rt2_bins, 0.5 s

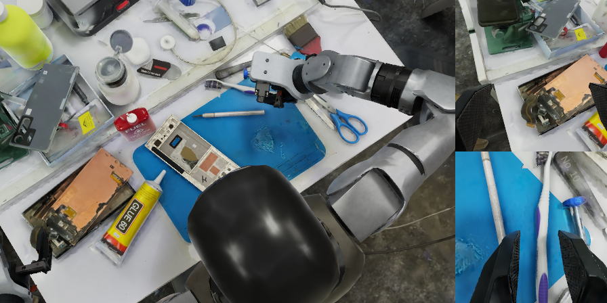R 247 -174 34, 38 43 -82, 73 -68 -2, 29. L 233 285 174, 76 -28 -59, -34 -94 2, 82. Camera 36 41 1007, 15 -10 -98, -55 -83 0

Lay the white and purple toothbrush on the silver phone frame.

0 127 129 116 128 128 128 173 128 128 128 128 128 128 0
